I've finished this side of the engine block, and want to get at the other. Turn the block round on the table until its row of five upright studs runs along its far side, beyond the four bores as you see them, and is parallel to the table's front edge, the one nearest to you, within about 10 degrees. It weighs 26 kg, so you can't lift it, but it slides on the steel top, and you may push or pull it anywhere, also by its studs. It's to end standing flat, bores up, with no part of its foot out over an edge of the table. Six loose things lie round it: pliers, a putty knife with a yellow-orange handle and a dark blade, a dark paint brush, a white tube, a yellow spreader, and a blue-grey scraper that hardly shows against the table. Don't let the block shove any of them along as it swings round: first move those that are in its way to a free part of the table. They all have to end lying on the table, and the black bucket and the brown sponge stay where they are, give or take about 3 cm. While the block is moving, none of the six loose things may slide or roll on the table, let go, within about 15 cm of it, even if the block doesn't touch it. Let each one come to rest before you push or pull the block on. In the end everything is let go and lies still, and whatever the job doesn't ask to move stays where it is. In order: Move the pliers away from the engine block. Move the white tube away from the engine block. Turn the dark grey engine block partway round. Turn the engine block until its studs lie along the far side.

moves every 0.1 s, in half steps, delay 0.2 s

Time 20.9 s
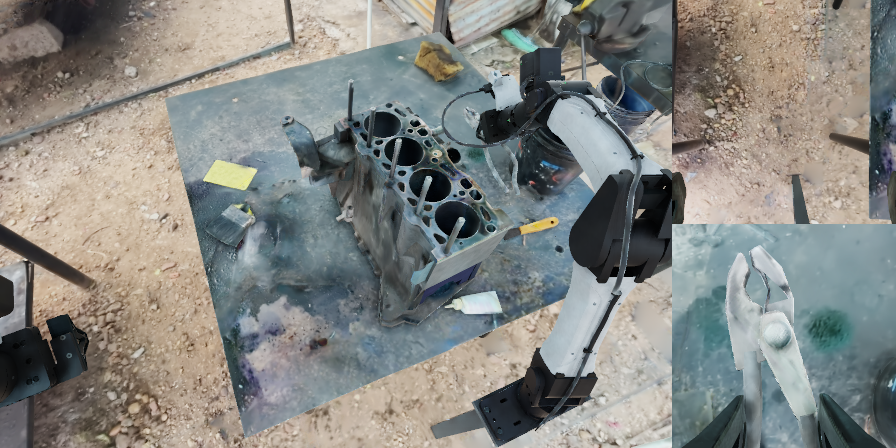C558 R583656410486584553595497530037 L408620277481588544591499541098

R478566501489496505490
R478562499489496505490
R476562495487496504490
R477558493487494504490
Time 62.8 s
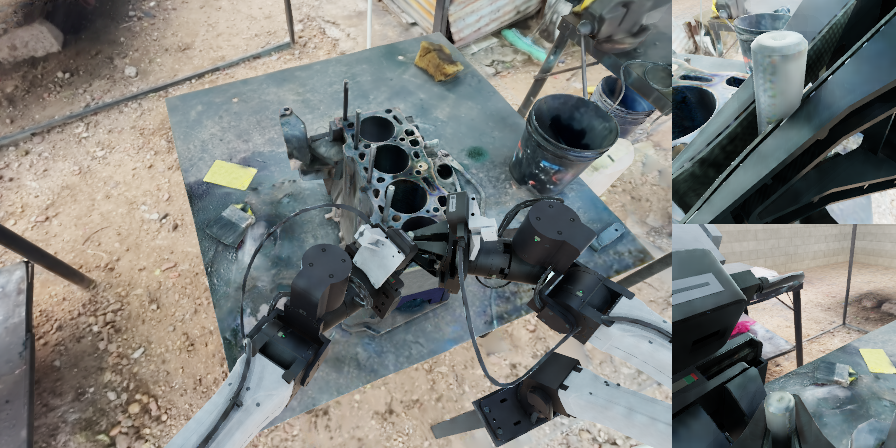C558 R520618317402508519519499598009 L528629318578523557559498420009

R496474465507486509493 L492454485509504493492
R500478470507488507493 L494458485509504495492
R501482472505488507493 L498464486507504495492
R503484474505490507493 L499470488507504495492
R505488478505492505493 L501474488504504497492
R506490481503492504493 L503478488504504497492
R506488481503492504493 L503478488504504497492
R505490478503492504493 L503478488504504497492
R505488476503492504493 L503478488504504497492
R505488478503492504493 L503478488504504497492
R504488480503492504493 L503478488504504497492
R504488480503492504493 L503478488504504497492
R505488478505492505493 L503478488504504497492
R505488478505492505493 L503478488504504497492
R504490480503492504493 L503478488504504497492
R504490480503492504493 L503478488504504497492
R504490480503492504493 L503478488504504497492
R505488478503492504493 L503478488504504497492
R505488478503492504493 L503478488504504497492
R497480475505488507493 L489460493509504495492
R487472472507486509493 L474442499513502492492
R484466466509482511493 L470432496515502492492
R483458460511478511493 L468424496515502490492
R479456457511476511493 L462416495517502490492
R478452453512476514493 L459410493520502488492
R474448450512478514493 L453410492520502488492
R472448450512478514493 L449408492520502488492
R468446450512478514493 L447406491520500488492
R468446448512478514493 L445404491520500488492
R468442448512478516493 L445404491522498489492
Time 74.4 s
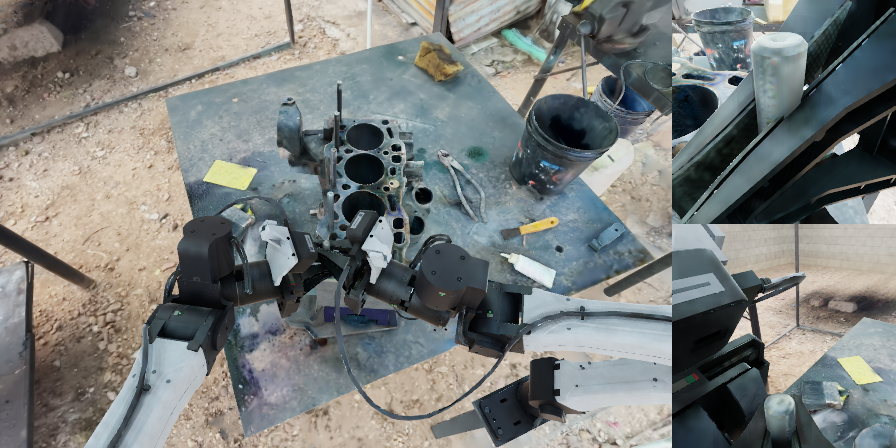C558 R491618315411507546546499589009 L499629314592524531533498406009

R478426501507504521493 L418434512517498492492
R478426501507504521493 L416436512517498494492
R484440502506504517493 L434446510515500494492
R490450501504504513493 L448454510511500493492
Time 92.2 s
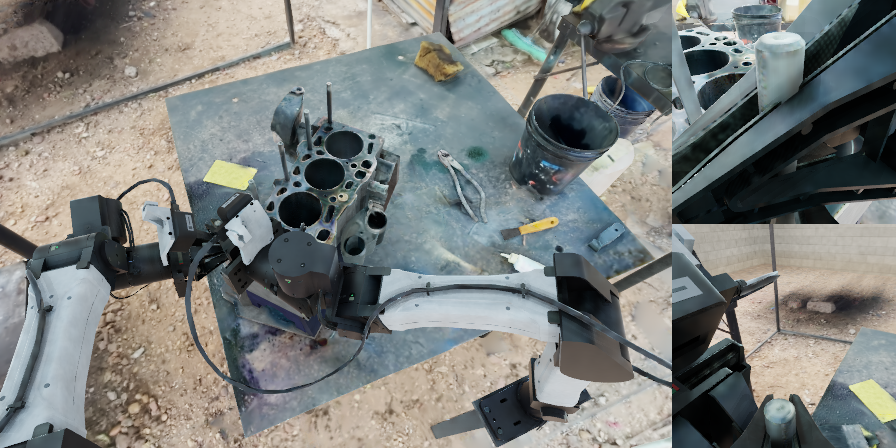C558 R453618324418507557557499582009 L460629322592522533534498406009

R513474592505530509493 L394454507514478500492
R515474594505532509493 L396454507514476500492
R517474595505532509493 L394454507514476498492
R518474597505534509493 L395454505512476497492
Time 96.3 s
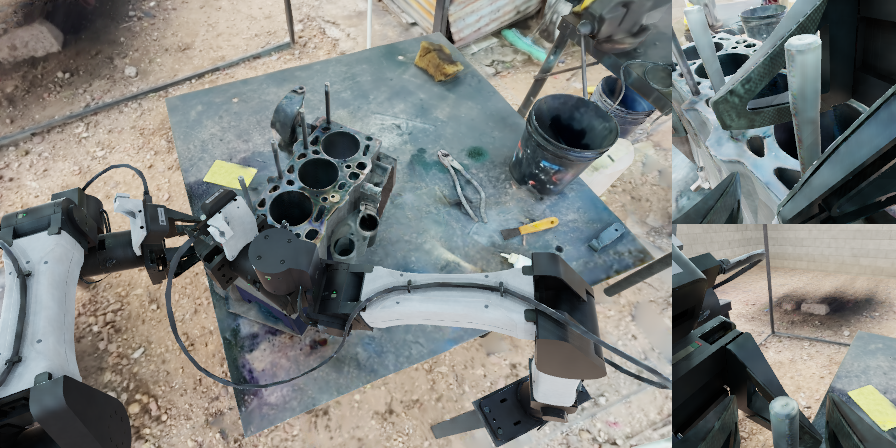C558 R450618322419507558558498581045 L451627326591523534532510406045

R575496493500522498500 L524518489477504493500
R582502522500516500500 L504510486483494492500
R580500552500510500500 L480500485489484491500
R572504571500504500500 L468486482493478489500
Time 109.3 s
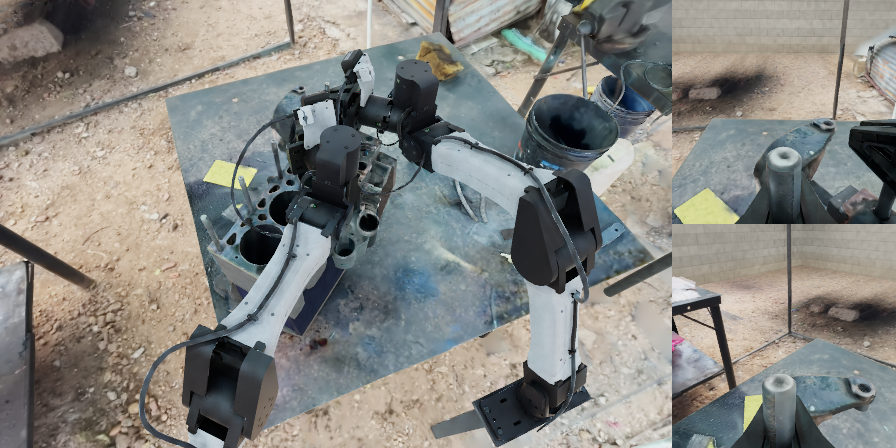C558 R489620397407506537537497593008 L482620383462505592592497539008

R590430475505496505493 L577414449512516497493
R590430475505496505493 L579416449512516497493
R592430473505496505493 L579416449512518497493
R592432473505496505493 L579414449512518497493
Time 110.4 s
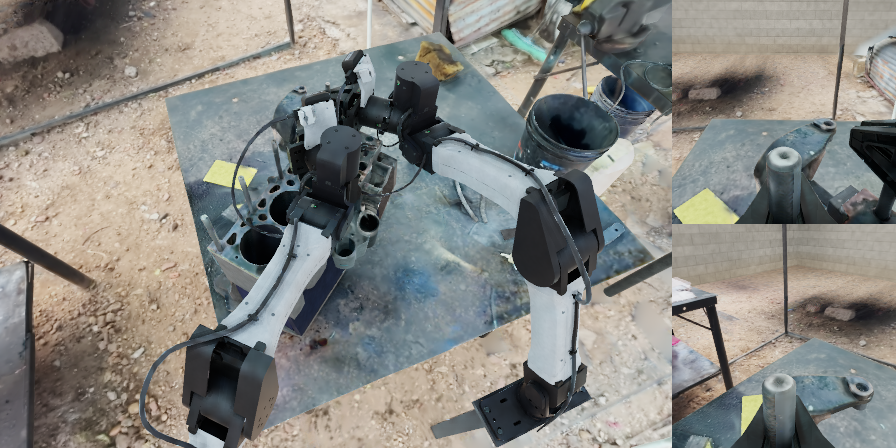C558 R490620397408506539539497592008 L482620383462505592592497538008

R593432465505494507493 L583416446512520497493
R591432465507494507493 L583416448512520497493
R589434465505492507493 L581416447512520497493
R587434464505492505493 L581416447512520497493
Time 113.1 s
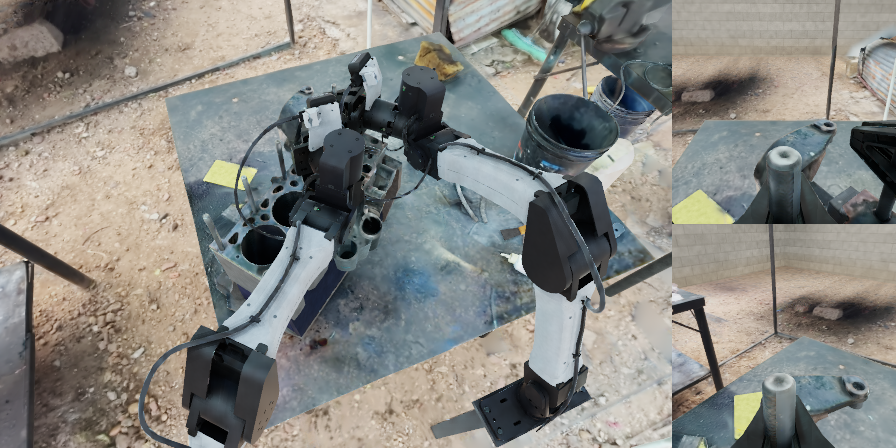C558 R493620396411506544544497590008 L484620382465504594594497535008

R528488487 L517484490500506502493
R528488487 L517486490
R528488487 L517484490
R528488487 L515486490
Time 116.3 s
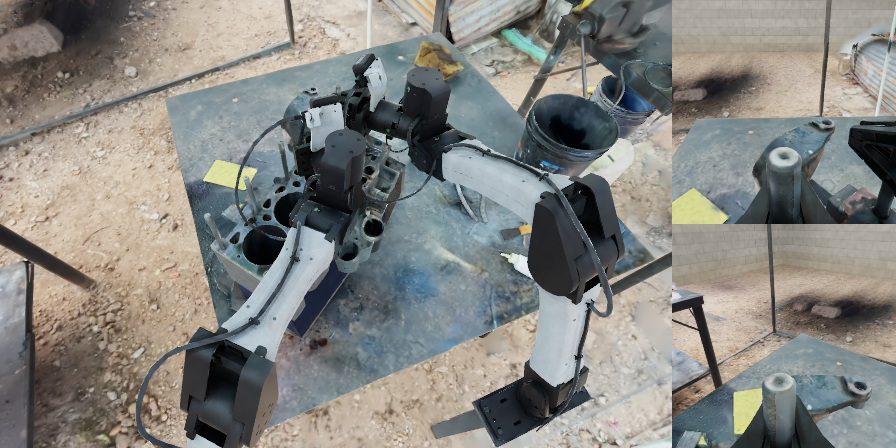C558 R495620396411506545545497589008 L486620382468505595595498532008

R588426474507494507493 L579412449515514496493
R588426474507494507493 L579412449515514496493
R588426474507494507493 L579412449515514496493
R588426474507494507493 L579412449517514496493
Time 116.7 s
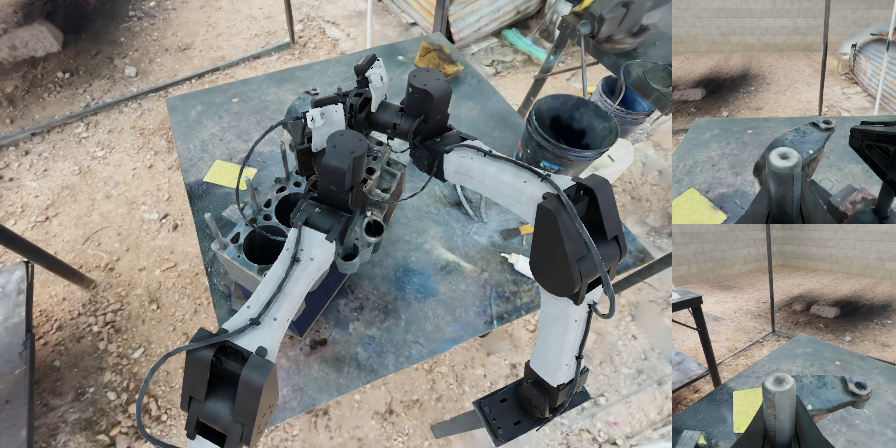C558 R496620395411506546545497589008 L487620382468505595595498532008

R588426474507494507493 L579412449517514496493
R586428474507494507493 L579412449516514498493
R586428472509494507493 L579412451514514498493
R586428472509494507493 L579412451515514496493
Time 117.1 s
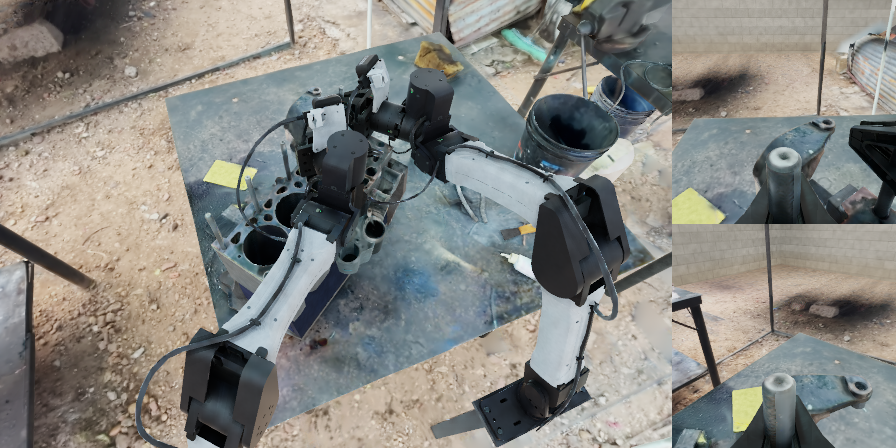C558 R496620395411506546546497589008 L487620381469505595595498531008

R586428472507494507493 L579412451517514496493
R586428472507494507493 L579410451517514496493
R584428472507494507493 L579412451517514496493
R586428472507494507493 L580412451517516496493
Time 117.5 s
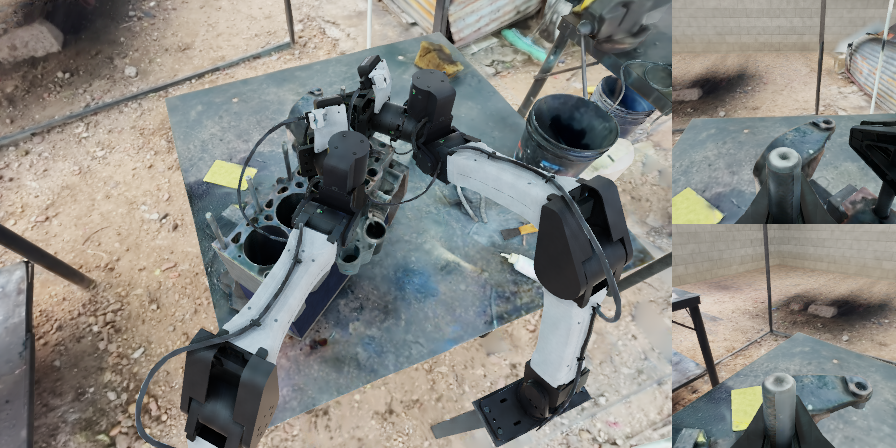C558 R497620395412506547546497589008 L488620381470505595595498530008

R575442477505496505493 L573428461512514499493
R565452482503498504493 L566444470510514499493
R560458485 L564450474508514501493
R554462488501500504493 L557456477508512501493
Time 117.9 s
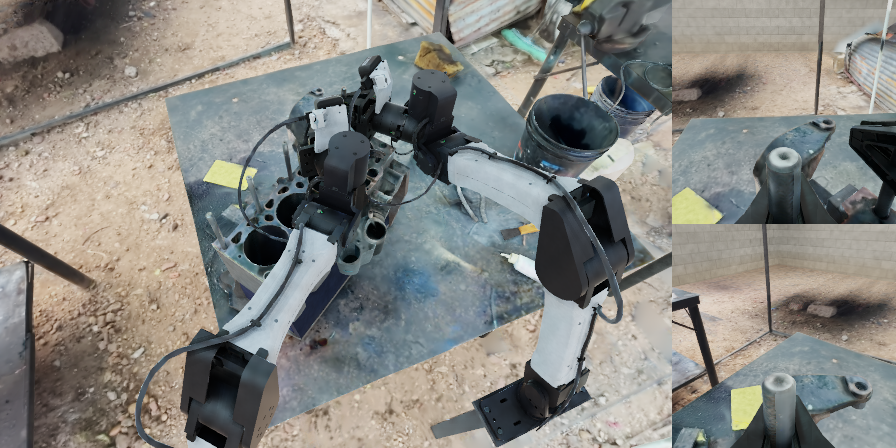C558 R497620395412506547547497588008 L488620381470505595595498530008

R550468490 L551462480506512501493
R547472492 L546468484506510503493
R543474493 L544470485506510503493
R541478493500500502493 L540474489504510502493
R539480495 L535478490504508502493
R535484494 L533482492504508502493
R533486496 L529486495501508504493
R533486496 L529486495501508504493
R533486496 L529486493501508504493
R533486496 L529486493501508504493
R533486496 L529486493501508504493
R533486496 L529486493501508504493
R533486496 L529486493501508504493
R533486496 L529486495501508504493
R533486496 L529486495501508504493
R533486496 L527486495501506504493
R533486496 L527486495501506504493
R533486496 L527486495501506504493
R533486496 L527486495502506502493
R533486496 L527486495502506502493
R533486496 L527486495502506502493
R533486496 L527486495502506502493
R533486496 L527486495501506504493
R533486496 L527486495502506502493
R527486495498486502493 L521484491502498502493
R519484496498472502493 L518482488502488502493
R523482497500464502493 L520480486504482502493
R527482495500458504493 L522478485504476502493
R539474497501468504493 L545466475508486501493
R553466498501478506493 L567452466512496499492
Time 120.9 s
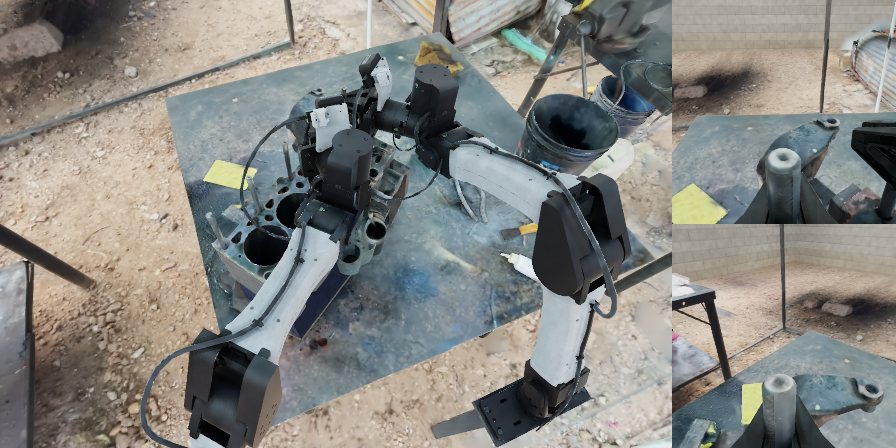C558 R497620394407508535535497594008 L488620381465507593594498535009

R566460500503486506493 L573448463512502497492
R579452500503488506493 L579444461512504497492
R583450500503488506493 L584438458515506496492
R587448499505488507493 L588432454517506496492
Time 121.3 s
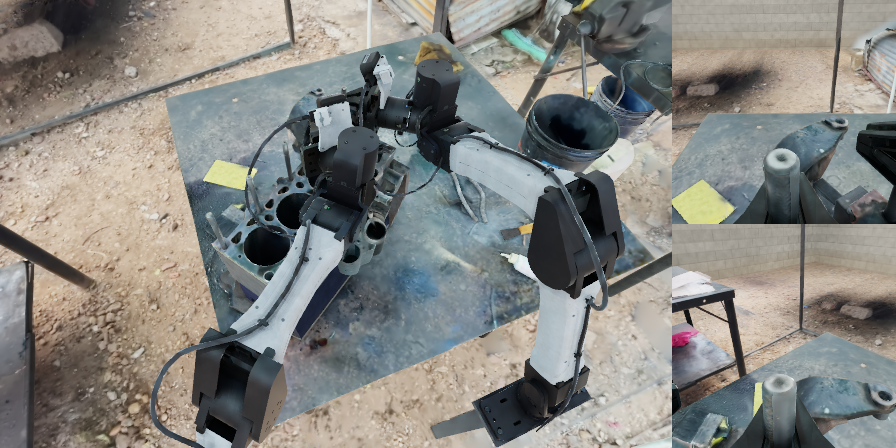C558 R497620394405508531531497595009 L488620381462507592593499538009

R591446497505488507493 L588430452517506496492
R595446496505488507493 L586430452517506496492
R597446494505490507493 L587428450517506496492
R600444492505490507493 L587426450517506496492
R602444492505492507493 L585424450517506496492
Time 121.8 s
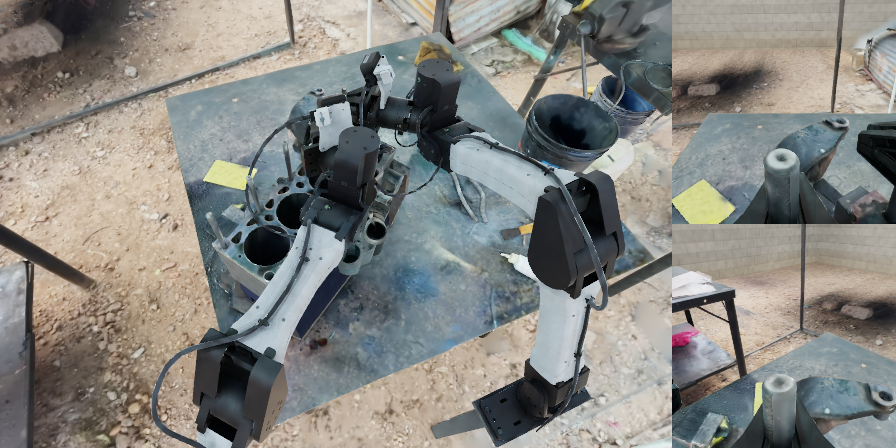C558 R497620394405508530530497595009 L488620381462507592593499538009

R606444491505492507493 L585424448517506494492
R606442489505492507493 L585422448517506494492
R610442489505494507493 L587422448517508494492
R610442487505494507493 L587422448519508494492
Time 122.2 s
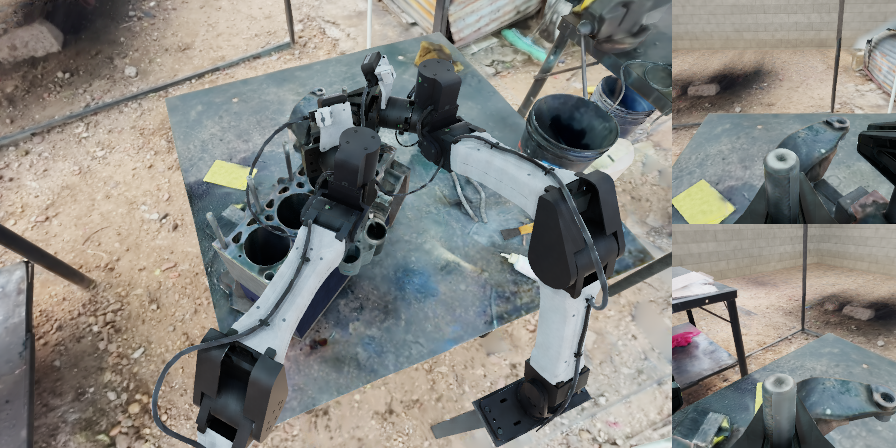C558 R497620394405507530530497595009 L488620381462507592593499538009

R610442487505496507493 L587422448517508494492
R610442487505496505493 L587422448517508494492
R608442487503496504493 L585422448517508494492
R608442487505496505493 L585422448517508494492
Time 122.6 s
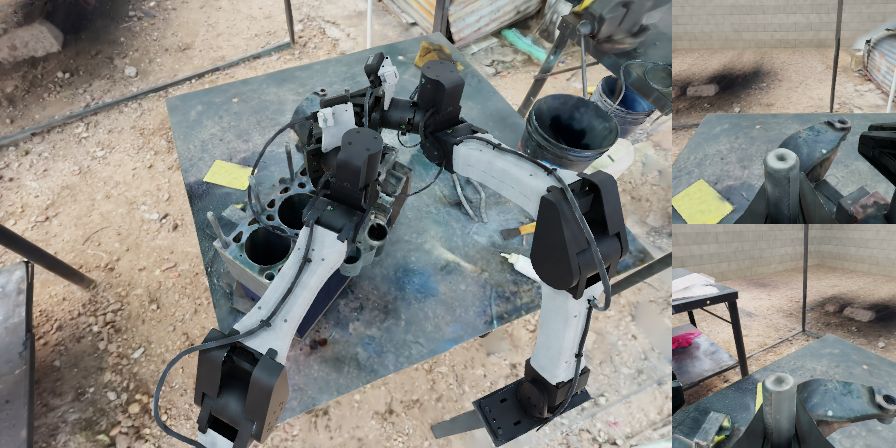C558 R499620393405507530530497595009 L489620380463507593593499537009

R608442487505498505493 L583422450517510494492
R606442487505498505493 L585422450517510494492
R606442487505498505493 L583422450517510494492
R604442487505498505493 L583422450517510494492
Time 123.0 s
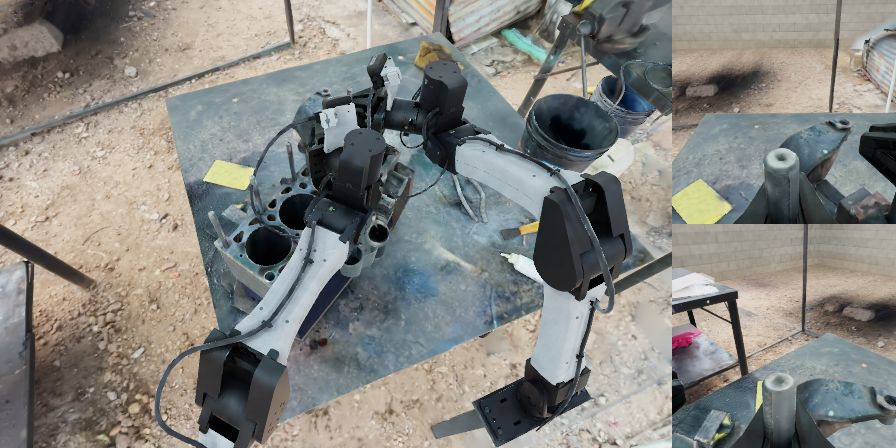C558 R500620393405507530530497595009 L490620380463507593593499537009

R604442487505498507493 L583422450517512494492
R603442484505498507493 L583422450517512494492
R603442484503498504493 L583422450517512494492
R603444484503498504493 L583422450517512494492
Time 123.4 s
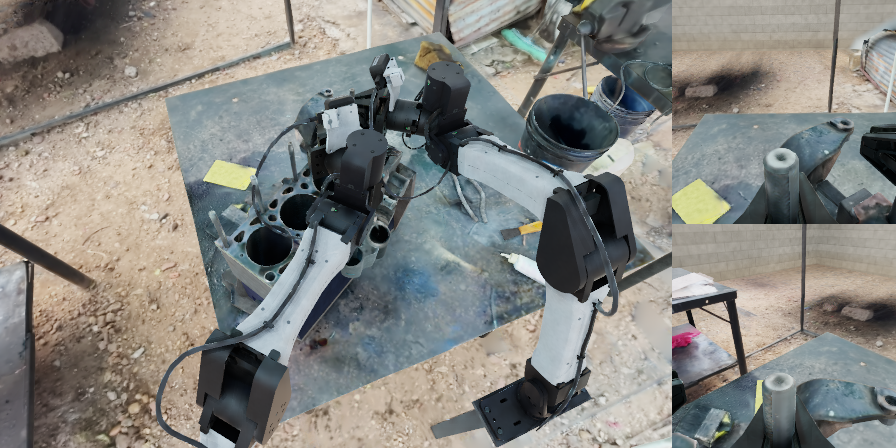C558 R501620392405506531531497595009 L491620380463507593593499537009

R601442484505498505493 L583422450517512494492
R601442482505500505493 L585422450517514494492
R601442482505500505493 L585422450517514494492
R601444482503500504493 L585422450517514494492
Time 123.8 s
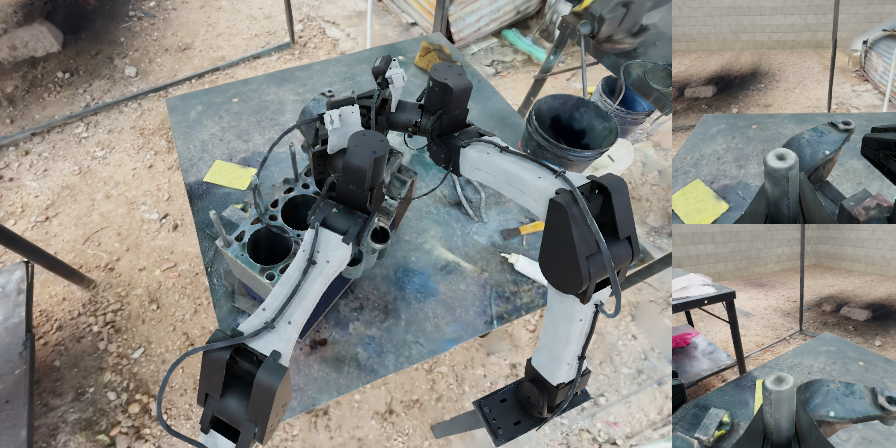C558 R502620392405507531531497595009 L492620380464506593593499536009

R599444482505498505493 L583422450517514494492
R597442482505498507493 L583422450517516494492
R595444481505498507493 L583422450517516494492
R595444481503498504493 L583422450515516494492
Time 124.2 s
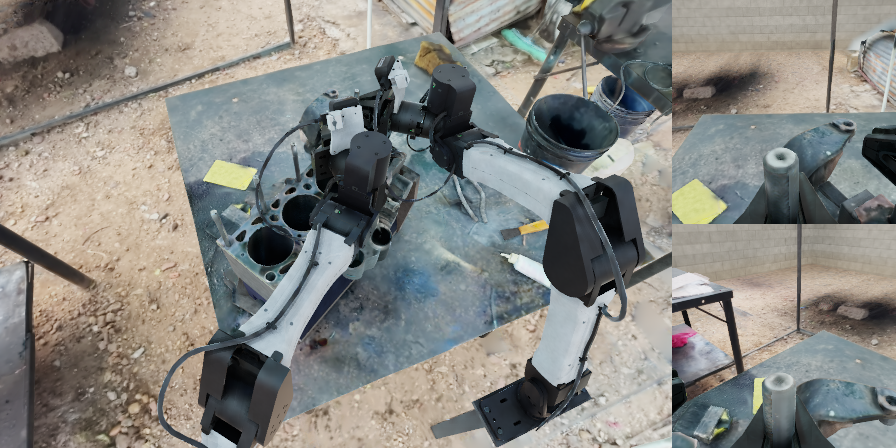C558 R503620392406507533533497595009 L493620379464506593593499536009

R595444479503498504493 L583422450515516494492
R595444479505498505493 L583420450515516492492
R595444479505498505493 L585420450515518492492
R595444477505498505493 L585420450515518492492
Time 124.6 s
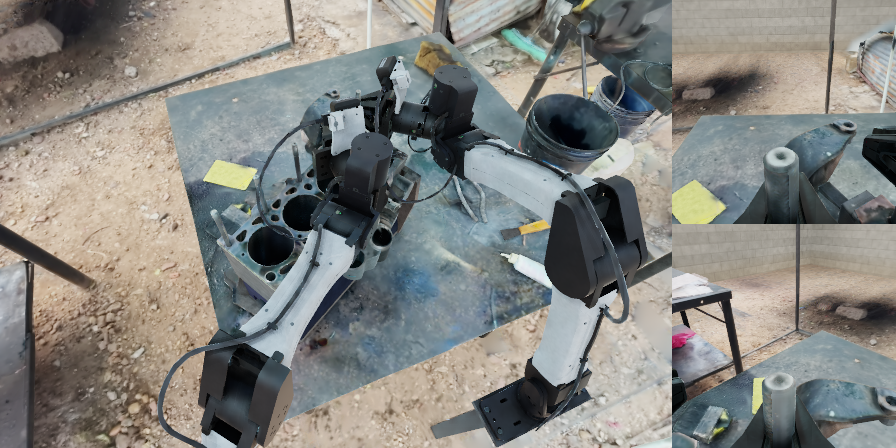C558 R504620391406507533533497594009 L493620379464506593593500536009

R595444477505498505493 L585420450515518492492
R576456485503500504493 L577438461513518494492
R561464491501502504493 L570452470511518495492
R559466493 L570456472508518497492
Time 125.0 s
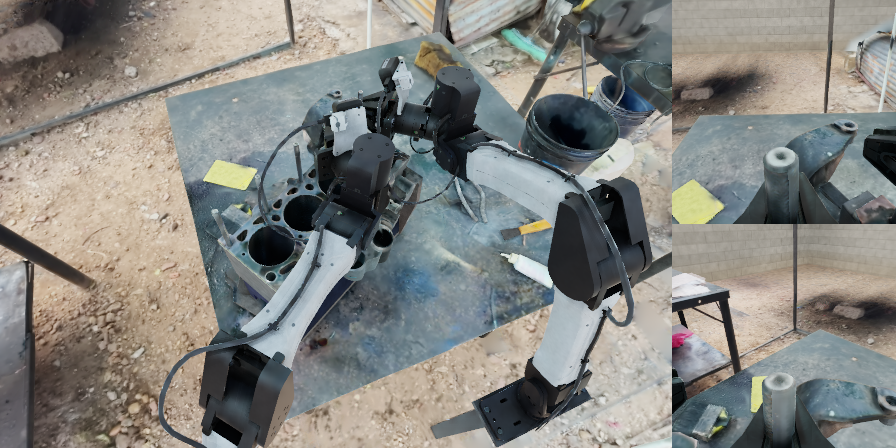C558 R505620391406507534534497594009 L494620379465506594594500535009

R553470496 L559462477508516497492
R547474498500504504493 L553466480506514497492
R542476499 L546470484506512499492
R538478499 L542474485506512499492
R536480500 L538476488504510499492
R532482502 L533480490504510499492
R530484502498504502493 L529482491504508499492
R526486503 L525486495504508500492
R526486503 L525486495504506500492
R526486503 L525488495502506500492
R526486505 L525486495502508500492
R526486505 L525486495504508499492
R526486503 L525486495504508499492
R526486503 L525486495502508500492
R524488503 L525486495502506500492
R524488503 L523486495504506500492
R524488503 L523486495504506499492
R524488503 L525488495502506500492
R524488503 L525488495502506500492
R524488503 L523486495504506499492
R524488503 L525486495504506499492
R524488503 L525486495504506500492
R534478502500502504493 L543470479506510499492
R544468499501500504493 L563454465509512495492
R544468499 L563452463509512495492
R559458499503500504493 L569446460511514495492
R573448499505500505493 L576442457511516495492
R577446497507500507493 L580436451513516494492
R583442498507502507493 L585430448513516494492
R585442496507502505493 L583428448513516494492
R589442495507502507493 L583426446513516494492
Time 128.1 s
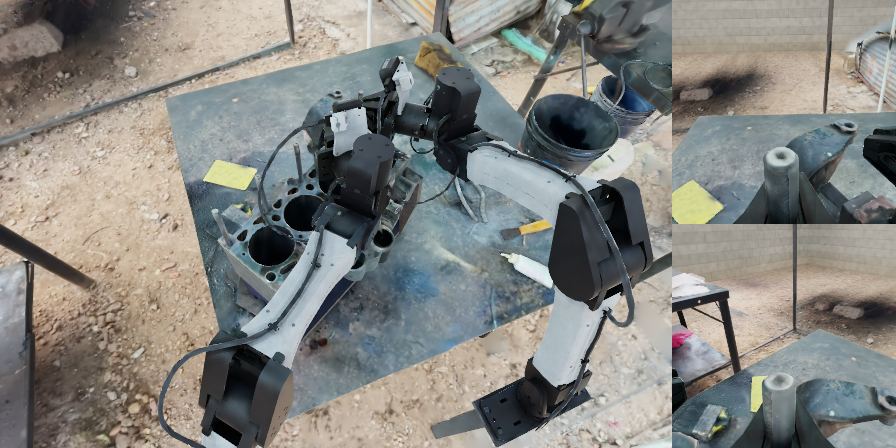C558 R505620391406507534534497594009 L494620379465505594594500535009

R594440491507504507493 L583424446513516494492
R596440490507504507493 L581422443515516492492
R598438490507504507493 L581420443515516492492
R596438490507504507493 L577420445515514492492
R594436489507504507493 L573418444515514492492
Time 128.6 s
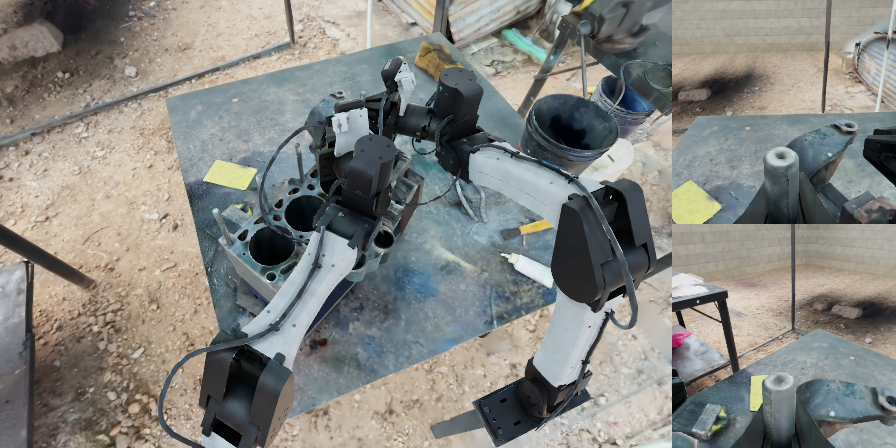C558 R506620391407507535535497594009 L496620379467505594594500533009

R594436489507504507493 L573418444515514492492
R594436489509504507493 L573418444515514492492
R594436489509504507493 L571418444515514492492
R592434487509504507493 L571418444515514492492
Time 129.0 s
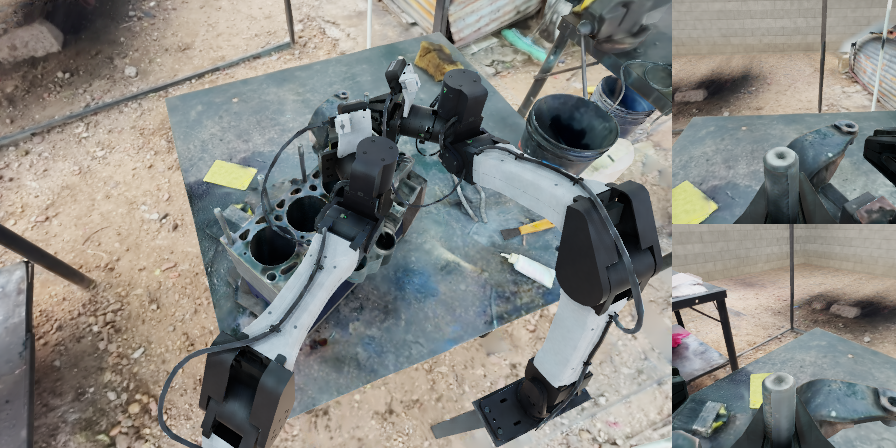C558 R508620390407507536536497593009 L497620378468505595595500532009

R592434487509504507493 L571418446515514492492
R592436487509506507493 L571418446515512492492
R590436487509506507493 L571418446515514492492
R590436487509506507493 L569418446515514492492
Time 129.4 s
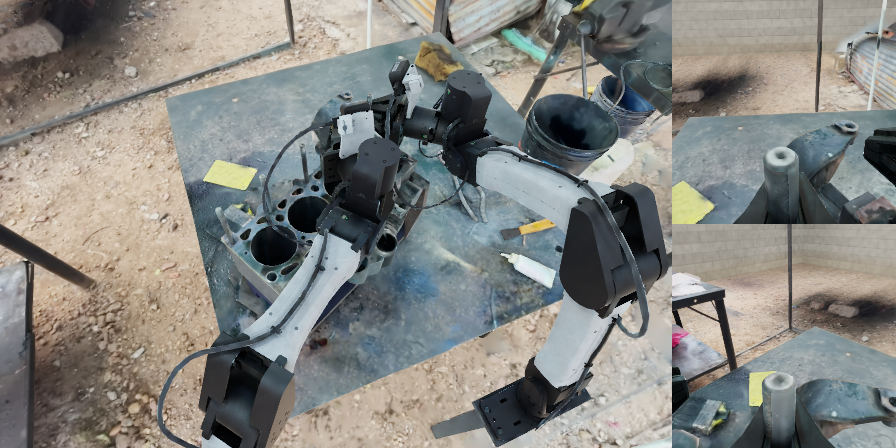C558 R509620389407507537537497593009 L498620378469505595595500531009

R586436486509504507493 L569418446515514492492
R586436486509504507493 L569418448515514492492
R586436486509504507493 L569418448515514492492
R587436484509506507493 L569416448515514492492
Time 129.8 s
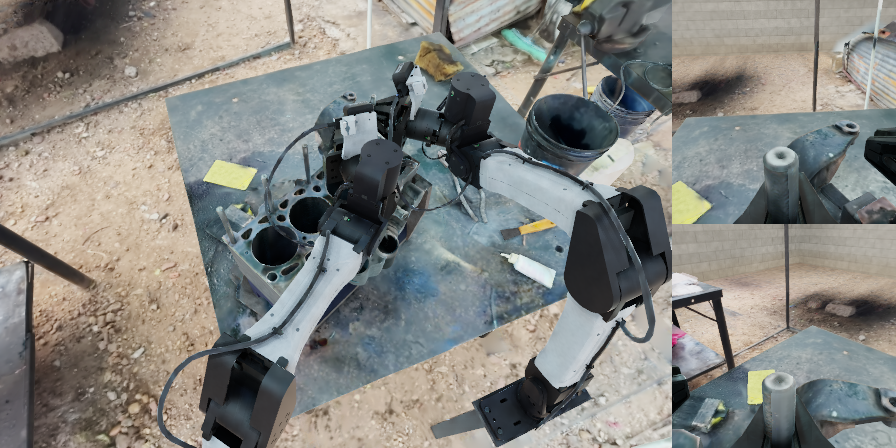C558 R510620389408507538538497592009 L499620377470505595595500530009

R585436484509506507493 L569416446515514492492
R585438484509506507493 L571416446515516492492
R583438484509504507493 L569416448515516492492
R583438484509504507493 L569416448515516492492
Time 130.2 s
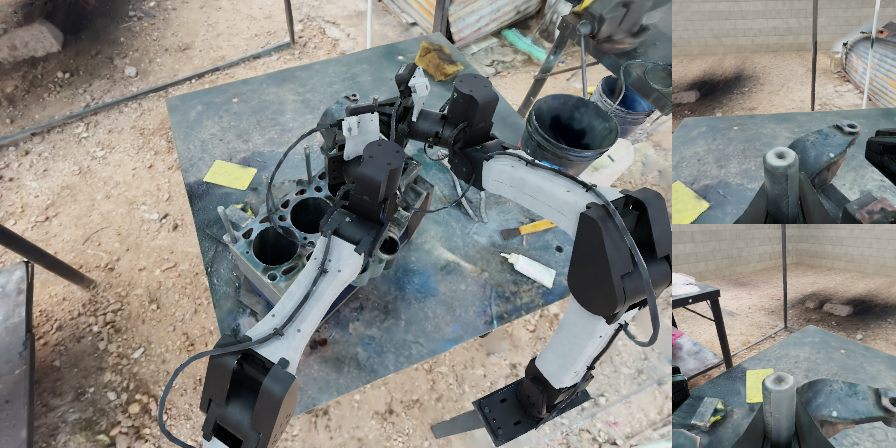C558 R512620388408507539539497592009 L500620377471505596596500529009

R581438484509504507493 L569416448515516492492
R583438482509504507493 L571416448515516492492
R581438482509504507493 L571416446515516492492
R581438482509504507493 L571416446515518492492
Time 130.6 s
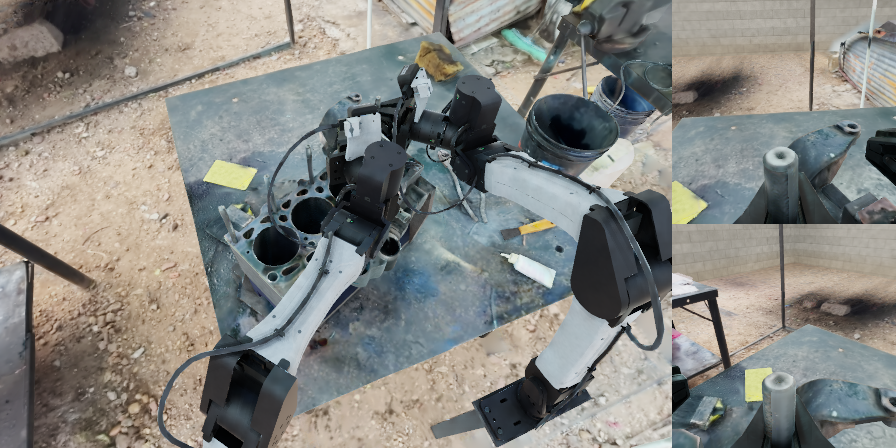C558 R513620388409507540540497591009 L501620377472505596596500528009

R581438482509504507493 L571416448515518492492
R579438479509504507493 L571416448515518492492
R579440479509504507493 L571416448515518490492
R579438479509504507493 L571416448515518492492
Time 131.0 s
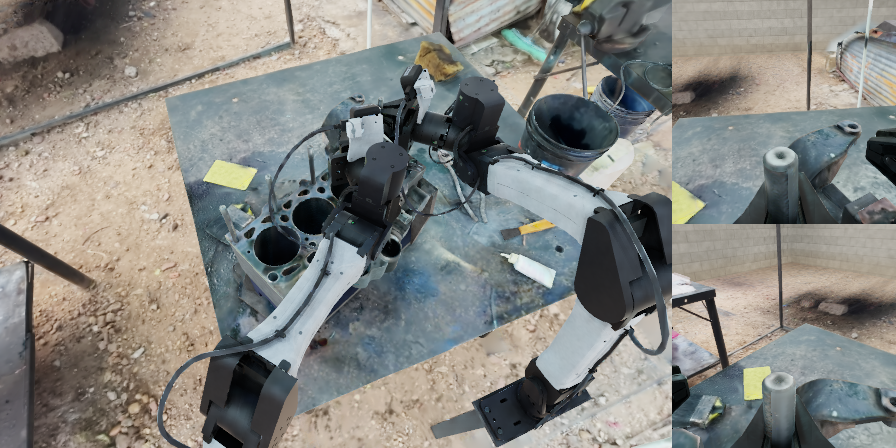C558 R514620387409507541541497591009 L502620376473505596596500527009

R577440479509504507493 L571416448515518492492
R577440479509504507493 L571416448515518490492
R577440479509504507493 L571416448515518490492
R560452485507506507493 L563434459511518493492
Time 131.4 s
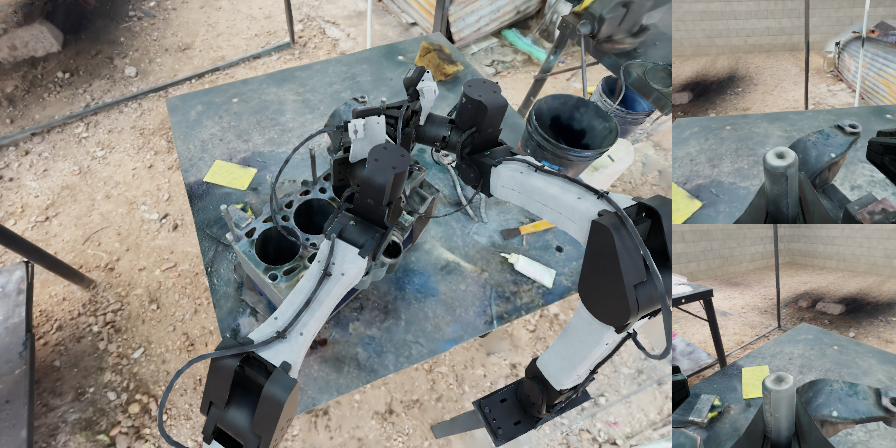C558 R515620387410507543543497590009 L503620376474505596597500526009

R547462492505506507493 L558448469509518495492
R545464495503506506493 L558452471509518495492
R539468497503504504493 L549458476507516495492
R532472498501504504493 L543464479506514497492
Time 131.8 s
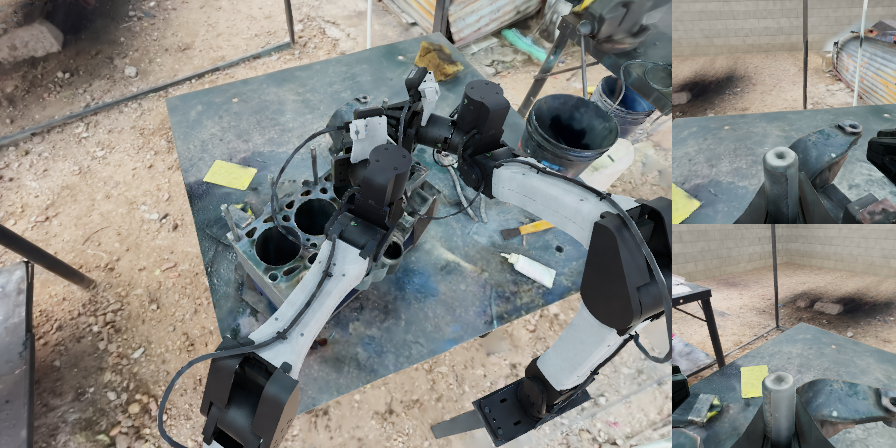C558 R516620386410507543543497590009 L503620376474505597597500526009

R530474500501504504493 L536468482504514497492
R526476501501504504493 L532472486504512497492
R524478503501506504493 L530474488504512497492
R522482505501506504493 L525478491504510497492
R520484504500506504493 L521482493502510498492
R517486506500506504493 L517484496502508498492
R515486508500506504493 L517486496502508498492
R515486506500506504493 L517486496502508498492
R515486506500506504493 L517486496502508498492
R515486508500506504493 L517484496502508498492
R515486506500506504493 L517484496502508498492
R515486508500506504493 L517486496502508498492
R515486506500506504493 L517486496502508498492
R515486506500506504493 L517486496502508498492
R515486506500506504493 L517486496502508498492
R515488506500506504493 L517486496502508498492
R515488506500506504493 L517486496502508498492
R515488506500506504493 L515486496502508498492
R515488506500506504493 L517486496502508498492
R515488506500506504493 L517486496502508498492
R526476501501506504493 L537470480504512497492
R538466499503506504493 L557454463509516495492
R539464497505506505493 L557452463509516495492
R551454496507506507493 L564448457509516495492
R563442494509506507493 L568442452509516493492
R565440492509506507493 L575438449509518493492
R570438490511506507493 L581432443511518491492
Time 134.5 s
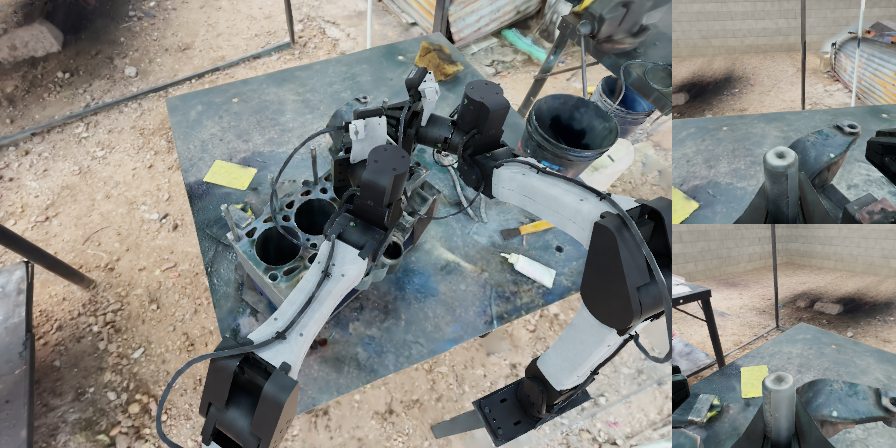C558 R516620386410507543543497590009 L504620376475505597597500525009

R574436489511508507493 L579428443511518491492
R576434485511508507493 L580428441511518491492
R579432483511508507493 L578424441513518492492
R579432483513508508493 L576424441513518492492
R579430483513508508493 L574422441513516492492
R577430483513508508493 L570420442513514492492
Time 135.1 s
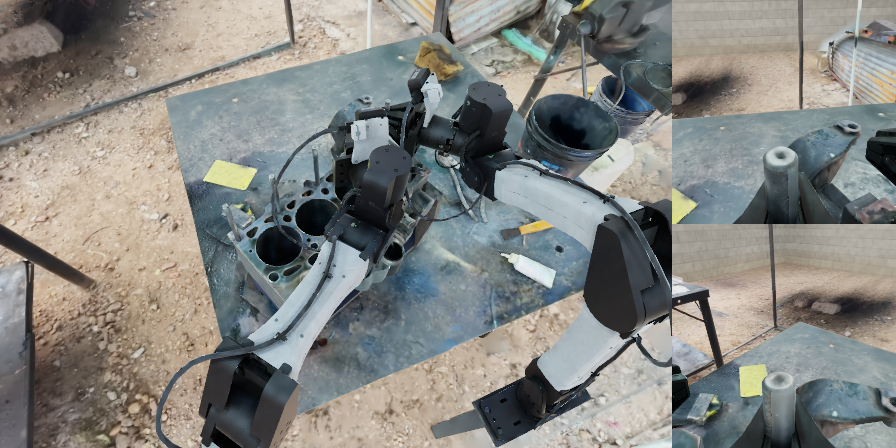C558 R517620386411507545545497589009 L505620375477505597597500523009

R577428483513508508493 L568420442513514492492
R577428483513508508493 L566418442513514490492
R577428483513508508493 L566418442513514490492
R577426481515508508493 L566418442513514490492
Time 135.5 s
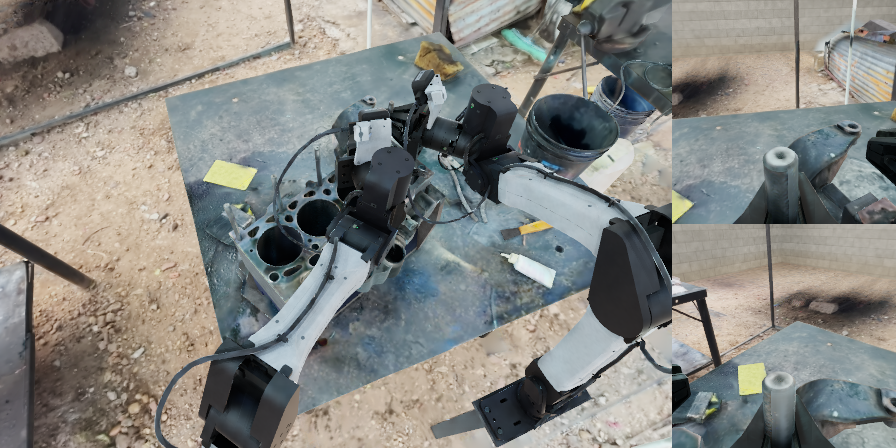C558 R518620385411507546546497589009 L506620375478505597598500522009

R577426481515508508493 L566418442513514490492
R577426481515508508493 L566418442513516490492
R575426481515508508493 L565418444515516490492
R573426481515508508493 L565418444515516492492
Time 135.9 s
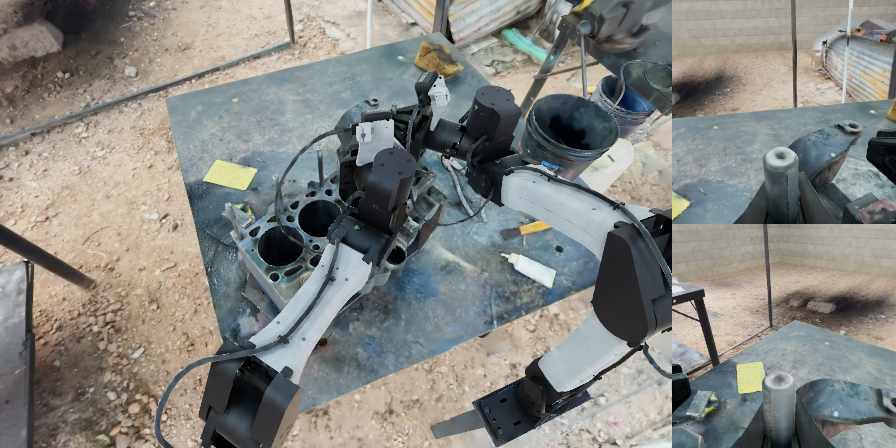C558 R520620384412507547547497588009 L507620374480506598598500521009

R573426481515508508493 L563418443513514492492
R571426480515508508493 L563418443513514492492
R571426480515508508493 L563418443515514490492
R571426480515508508493 L563418443515514490492
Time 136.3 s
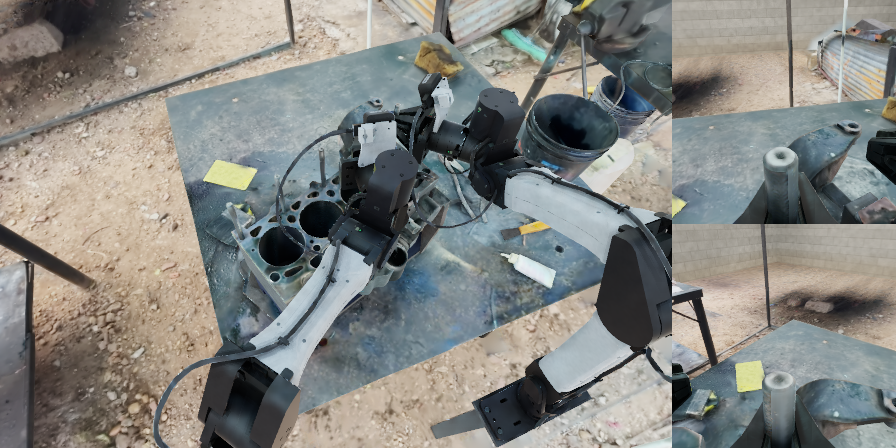C558 R521620383412507548548497588009 L508620374481506598598500519009

R571426480515508508493 L563418443513516492492
R569428480515508508493 L563418443513516492492
R569426478515508508493 L563418443515516490492
R569428478515508508493 L563418443515516490492
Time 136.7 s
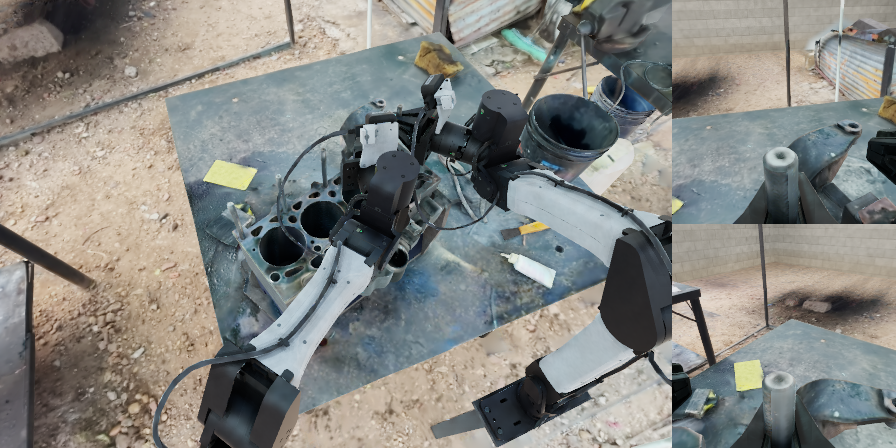C558 R522620383413507549549497587009 L509620373482506598598500518009

R567428478515508508493 L565418444513516490492
R567428478515508508493 L563418445513514490492
R565428478515508508493 L563416445515514490492
R565428478515508508493 L563416445515516490492
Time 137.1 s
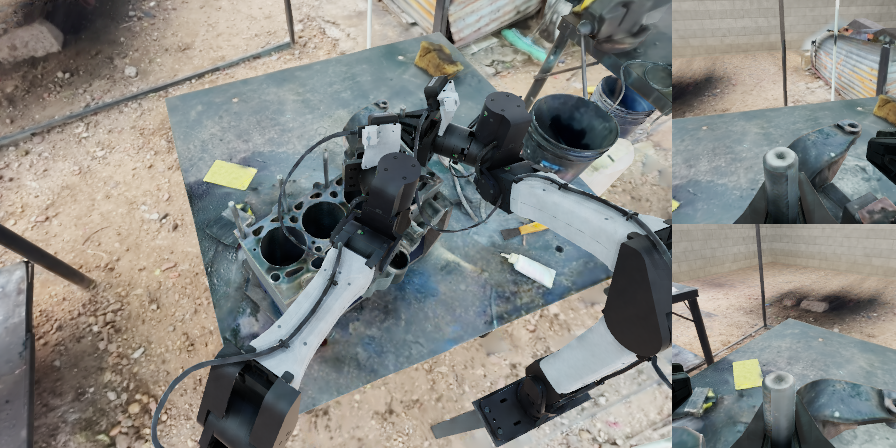C558 R523620382414507550550497587009 L510620373484506599599500516009

R565428478515508508493 L563416445515516490492
R563428476515508508493 L563416445515516490492
R563428476515508508493 L563418445515516490492
R563428476515508508493 L563416445515516490492
